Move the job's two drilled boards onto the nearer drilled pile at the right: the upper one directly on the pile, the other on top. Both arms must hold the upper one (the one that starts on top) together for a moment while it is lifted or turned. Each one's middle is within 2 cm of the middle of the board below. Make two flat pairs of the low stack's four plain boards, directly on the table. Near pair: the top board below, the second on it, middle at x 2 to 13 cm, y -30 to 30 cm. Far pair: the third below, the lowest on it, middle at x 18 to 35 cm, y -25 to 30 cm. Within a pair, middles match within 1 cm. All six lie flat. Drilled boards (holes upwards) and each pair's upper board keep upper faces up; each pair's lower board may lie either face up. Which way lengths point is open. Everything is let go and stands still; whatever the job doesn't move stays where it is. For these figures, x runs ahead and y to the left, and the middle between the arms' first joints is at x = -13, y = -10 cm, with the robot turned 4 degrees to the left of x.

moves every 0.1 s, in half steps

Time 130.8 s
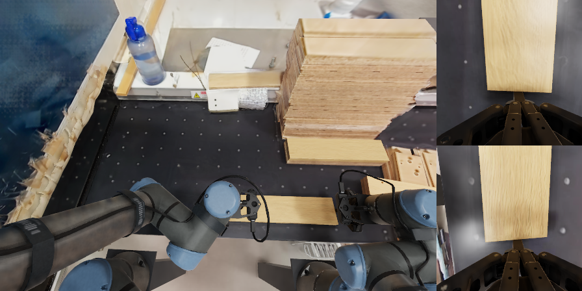C561 R603682285495599516504484599000 L505682288505599515497515401000

R496500502 L506498500
R504500500 L498498502
R512498501 L490498501
R510486501 L490486501
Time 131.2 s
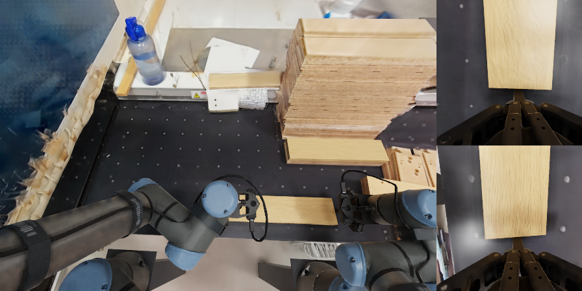C561 R604682285495599516504484599000 L504682289505599515497515401000

R506474502 L494478500
R500468502 L502468502
R506468506500500498500 L506470506
R510470509 L510470509
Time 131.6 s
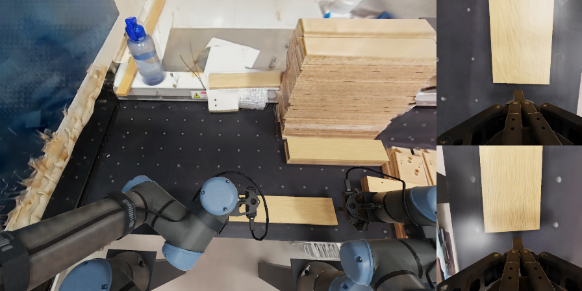C561 R605677285495599516504484599000 L504677289505599515497515401000

R511470511 L511472511
R513474513 L513472513
R513474515500500498500 L515474515
R515476515 L515476515
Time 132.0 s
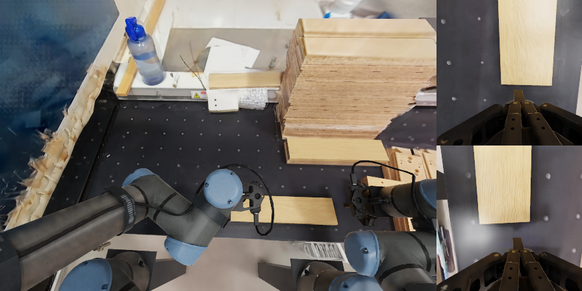C561 R607672288496599516504484599000 L506672292505599515497515401000

R515476513 L515476515
R517476513500500498500 L515476515
R515476515 L517476515
R517474515500500496500 L517476515
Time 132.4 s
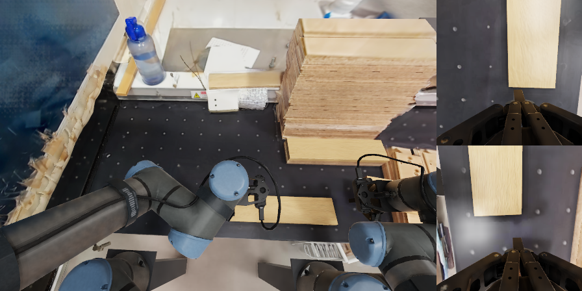C561 R610668291498599516504484599000 L509667294506599515497515401000

R517476515 L515476515
R517476513 L515476515
R515476515 L515478515
R515476515500500498500 L517478515
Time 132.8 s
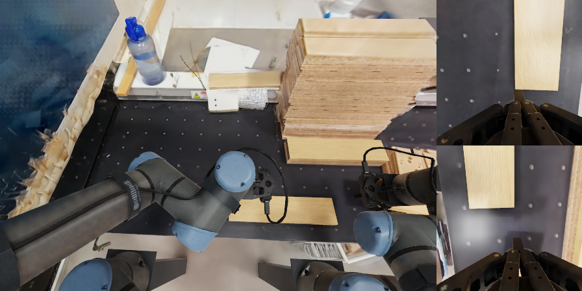C561 R613663293499599516504484599000 L512663297506599515497515401000

R515476515 L517478515
R519478515498500496500 L517478515
R519480517 L517480517
R519482517 L519482517
